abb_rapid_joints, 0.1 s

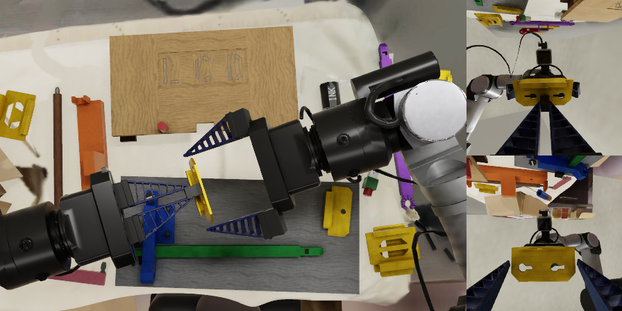R joints -39 -29 24 -75 -113 84 2, 310 26 201, -29 90 -31, -95 -31 0, 100. L joints 6 28 -2 -113 105 62 -10, 305 50 210, 31 -93 -18, 95 32 0, 14. Camera 304 1 749, 10 -3 -100, 0 -100 3
T_ROB_R: MoveAbsJ [-39.1,-29.4,24.1,-74.7,-112.7,83.8,2.0], vmax, fine, tool0;
T_ROB_R: g_MoveTo 100.3;
T_ROB_L: MoveAbsJ [5.7,28.1,-2.5,-113.4,105.4,61.6,-9.6], vmax, fine, tool0;
T_ROB_L: g_MoveTo 13.7;

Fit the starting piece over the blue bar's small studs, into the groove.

T_ROB_R: MoveAbsJ [-39.5,-30.5,23.3,-73.8,-113.7,85.4,1.8], vmax, fine, tool0;
T_ROB_R: g_MoveTo 100.5;
T_ROB_L: g_MoveTo 0.0;
